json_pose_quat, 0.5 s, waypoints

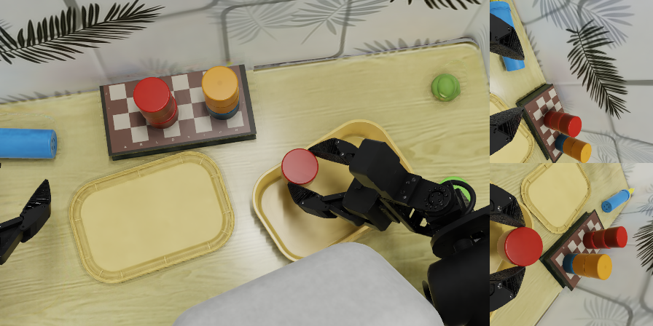R 326 -90 125, 47 58 -67, 77 -64 -1, 53. L 364 297 197, 71 -39 -58, -48 -88 0, 65. Camera 147 24 1119, 20 -3 -98, -16 -99 0
{"right": {"position": [0.326, -0.090, 0.125], "rotation": [0.179, -0.828, -0.387, -0.365], "gripper": 0.053}, "left": {"position": [0.364, 0.297, 0.197], "rotation": [0.112, 0.862, -0.219, 0.442], "gripper": 0.065}}

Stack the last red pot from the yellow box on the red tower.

{"right": {"position": [0.433, 0.056, 0.216], "rotation": [0.239, -0.741, -0.530, -0.336], "gripper": 0.040}, "left": {"gripper": 0.066}}
